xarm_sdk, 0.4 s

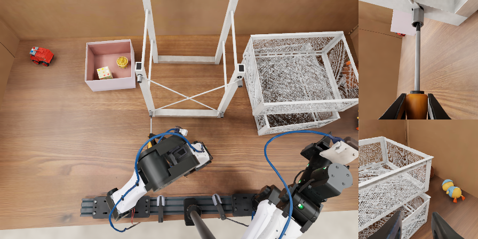R 175 -405 259, 74 -64 -19, -65 -76 0, 28. L 244 139 63, 68 70 -21, 4 -31 -95, 20. Camera 19 47 893, 33 -1 -94, -2 -100 0
right.set_servo_cartesian([175.3, -404.6, 259.2, 178.8, -79.2, -39.7])
right.set_gripper_position(253)
left.set_servo_cartesian([243.8, 138.6, 63.0, -102.2, -13.9, -41.1])
left.set_gripper_position(179)

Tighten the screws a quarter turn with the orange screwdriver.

right.set_servo_cartesian([175.4, -404.7, 259.2, 179.1, -79.2, -40.0])
right.set_gripper_position(246)
left.set_servo_cartesian([230.7, 141.3, 62.5, -102.1, -14.1, -41.0])
left.set_gripper_position(0)
